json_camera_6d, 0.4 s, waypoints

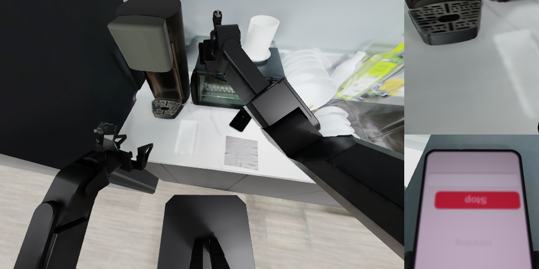R 49 -309 517, -9 -25 96, 99 -11 6, 82. L -215 25 421, 26 -43 86, 95 27 -15, 99. Base. Camera 510, 0 -50 -87
{"right": {"position": [0.049, -0.309, 0.517], "rotation": [-0.093, -0.962, -0.257, 0.992, -0.112, 0.062], "gripper": 0.082}, "left": {"position": [-0.215, 0.025, 0.421], "rotation": [0.171, -0.859, -0.482, 0.949, 0.275, -0.153], "gripper": 0.099}, "base": [0.000, 0.000, 0.000]}

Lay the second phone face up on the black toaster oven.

{"right": {"position": [0.047, -0.309, 0.519], "rotation": [-0.089, -0.965, -0.246, 0.992, -0.108, 0.065], "gripper": 0.068}, "left": {"position": [-0.216, 0.025, 0.421], "rotation": [0.170, -0.859, -0.482, 0.950, 0.273, -0.153], "gripper": 0.099}, "base": [0.000, 0.000, 0.000]}
